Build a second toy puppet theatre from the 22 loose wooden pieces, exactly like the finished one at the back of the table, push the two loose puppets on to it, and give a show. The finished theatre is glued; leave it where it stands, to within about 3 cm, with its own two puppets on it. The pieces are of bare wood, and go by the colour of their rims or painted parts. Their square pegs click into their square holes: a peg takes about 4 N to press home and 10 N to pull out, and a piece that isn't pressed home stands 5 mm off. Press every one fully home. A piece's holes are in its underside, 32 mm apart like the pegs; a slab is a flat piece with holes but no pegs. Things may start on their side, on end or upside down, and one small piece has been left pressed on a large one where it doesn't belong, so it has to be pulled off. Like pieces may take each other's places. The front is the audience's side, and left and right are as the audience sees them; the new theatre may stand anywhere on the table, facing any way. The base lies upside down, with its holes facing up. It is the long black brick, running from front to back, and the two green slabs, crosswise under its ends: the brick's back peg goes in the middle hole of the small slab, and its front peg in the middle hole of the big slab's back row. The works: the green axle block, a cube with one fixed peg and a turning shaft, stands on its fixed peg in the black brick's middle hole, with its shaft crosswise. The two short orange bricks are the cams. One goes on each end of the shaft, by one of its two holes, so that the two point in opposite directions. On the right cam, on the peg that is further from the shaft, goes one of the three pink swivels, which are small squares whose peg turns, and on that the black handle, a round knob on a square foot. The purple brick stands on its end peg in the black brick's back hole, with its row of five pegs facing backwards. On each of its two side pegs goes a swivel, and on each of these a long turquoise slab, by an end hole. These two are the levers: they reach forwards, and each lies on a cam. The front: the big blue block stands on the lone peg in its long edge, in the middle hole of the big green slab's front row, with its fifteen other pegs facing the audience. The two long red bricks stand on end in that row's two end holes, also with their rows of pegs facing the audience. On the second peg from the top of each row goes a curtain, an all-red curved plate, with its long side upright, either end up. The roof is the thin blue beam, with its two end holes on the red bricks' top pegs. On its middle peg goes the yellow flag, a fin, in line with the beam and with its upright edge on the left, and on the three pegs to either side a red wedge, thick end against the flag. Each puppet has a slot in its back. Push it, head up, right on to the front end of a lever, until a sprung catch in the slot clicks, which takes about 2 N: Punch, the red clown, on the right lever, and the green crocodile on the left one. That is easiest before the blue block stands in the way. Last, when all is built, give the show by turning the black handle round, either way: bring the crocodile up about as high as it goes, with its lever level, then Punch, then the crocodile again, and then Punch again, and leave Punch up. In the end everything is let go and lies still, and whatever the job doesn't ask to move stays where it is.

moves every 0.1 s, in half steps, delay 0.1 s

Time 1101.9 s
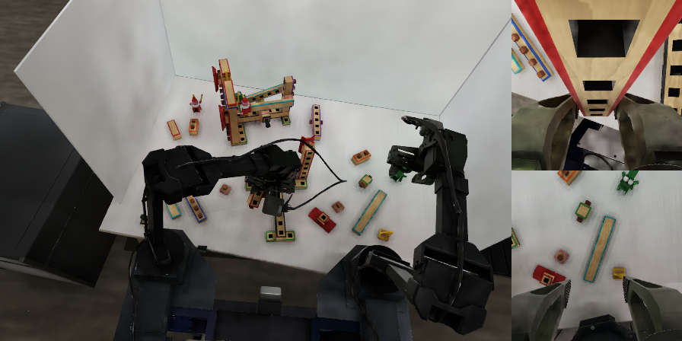C560 R599683348503599515406498534055 L501715351461592504592539493032

R522508480502504491500 L520510481488490491490
R516504488 L523508482488488491490
R508500492 L528506479487486489490
R505498497 L534506478486486485490
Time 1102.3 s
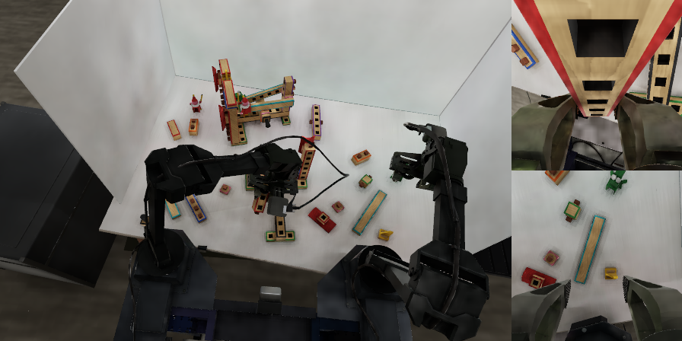C560 R602684345507598516406501535055 L505717347467594495594533496032

R505498497 L533506476484486485490
R505498497 L523504484489490490490
R505498497 L525502484489490490490
R504498499 L529500483487488489490
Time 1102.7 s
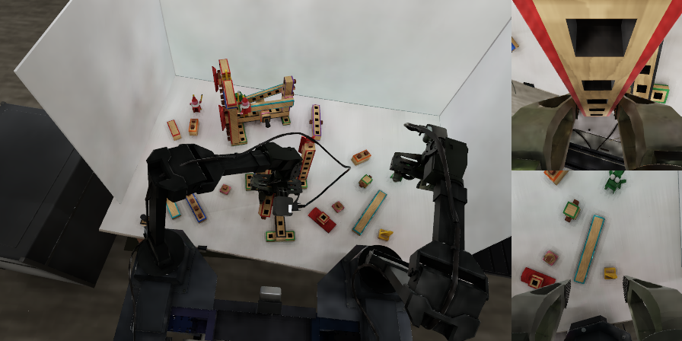C560 R602684345508598516407502536055 L509718344473595486596527501031

L532502480485486487490
L534500480484484485490
L527500485489490490490
L528498487489490490490
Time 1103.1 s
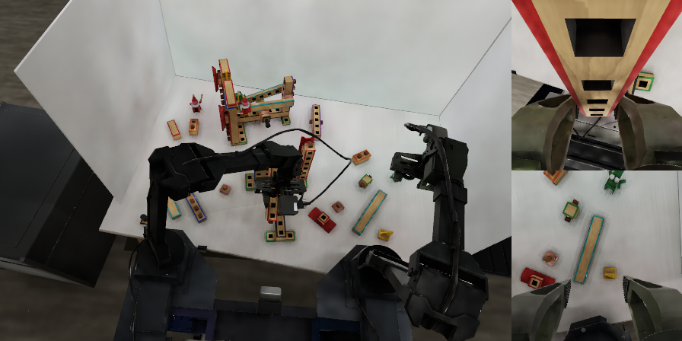C560 R602684345508598516407502536055 L513718341481595477598521506031

L534496486489488488490
L535496484487486487490
L539496483486484485490
L530496487489488488490
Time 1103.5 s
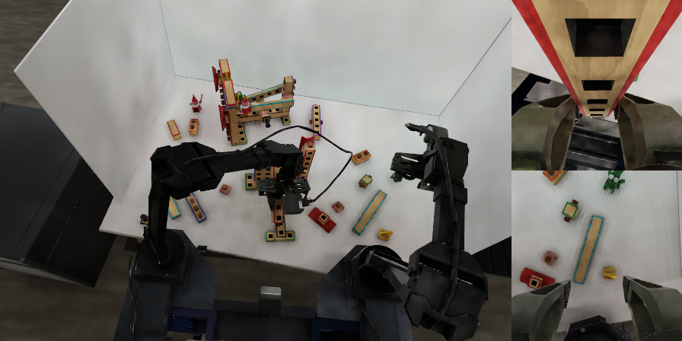C560 R603684345508598516407502536055 L518717338488595470598516512031

L529496491489488488490
L535492490489486486490
L538490489487484487490
L540490487487484487490
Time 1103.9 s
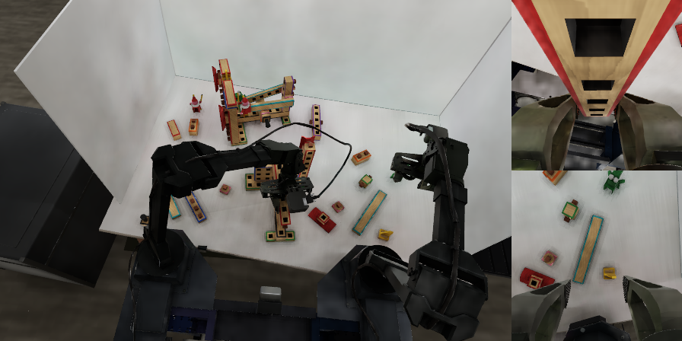C560 R603684345508598516407502536055 L522717337496593464598511518031

L533492492489488488490
L533490492491488488490
L537486493489486486490
L539486491489486486490
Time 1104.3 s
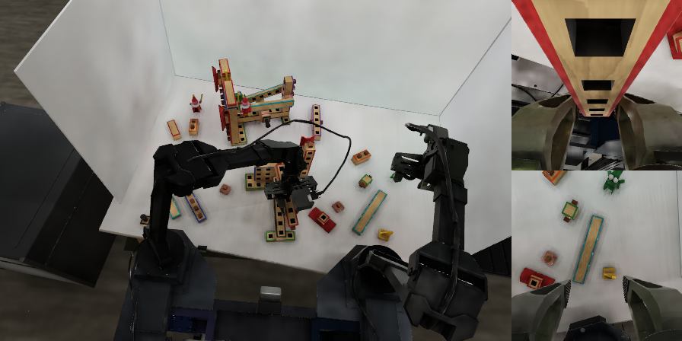C560 R603684345508598516407502536055 L527715335505591459597506524031

L542484494487484487490
L534488496489486488490
L534486498489486488490
L537484500491486486490
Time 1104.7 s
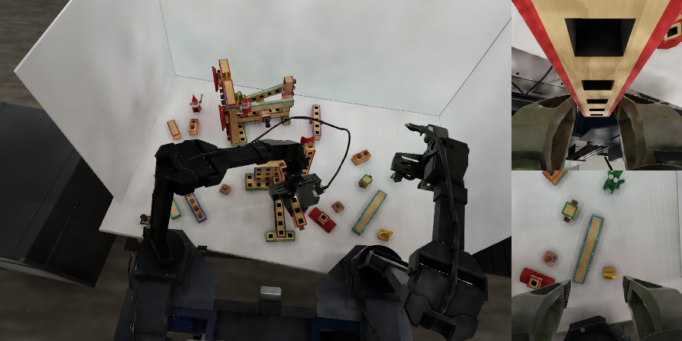C560 R603684345508598516407502536055 L532714334513588454595502531031

L540482497489484486490
L541480499489484486490
L534484498489488488490
L535482500489488488490
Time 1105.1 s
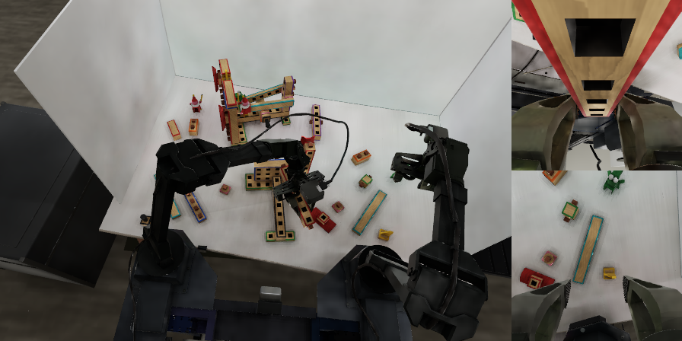C560 R603684345508598516407502536055 L537711334523584451592498538031

L537480502489486486490
L540478505488484484490
L540478505488484484490
L536480504491486488490
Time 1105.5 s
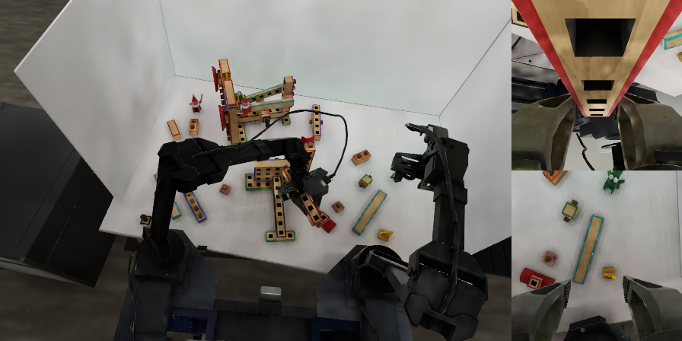C560 R603684345508598516407502536055 L542709334531579448589494545031

L536480504491486488490
L539480507489484486490
L539478509488482484490
L540474513488482484490
